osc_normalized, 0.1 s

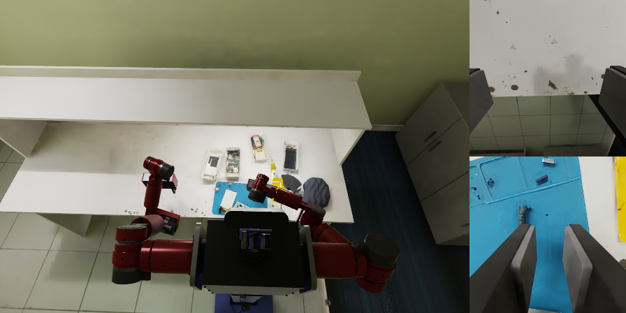R 412 -78 38, 16 -6 -99, -29 -96 1, 19. L 379 426 134, 0 -2 -100, 0 -100 2, 78. Camera -160 43 1329, 53 2 -85, 3 -100 -1

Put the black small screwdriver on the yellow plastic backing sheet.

[0.034, 0.025, -0.017, 0.003, -0.011, -0.063, 0.54, 0.000, 0.000, 0.000, 0.000, 0.000, 0.000, -0.99]
